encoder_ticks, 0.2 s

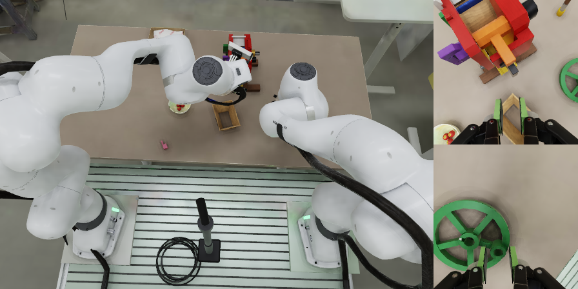R joints 0 -27 32 -161 21 136 82, 306 -234 33, 0 -1 -100, -91 -41 1, 33. L joints -96 -4 44 -132 35 151 -53, 396 -52 142, 43 -20 -88, -42 -91 0, 28. Camera -204 -17 1076, 38 0 -92, 4 -100 1
2053,1738,2414,211,2285,3600,2985,33,956,2000,2552,551,2443,3766,1451,28

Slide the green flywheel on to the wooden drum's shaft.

2053,1747,2417,208,2288,3613,2987,33,956,2000,2552,551,2443,3766,1451,27
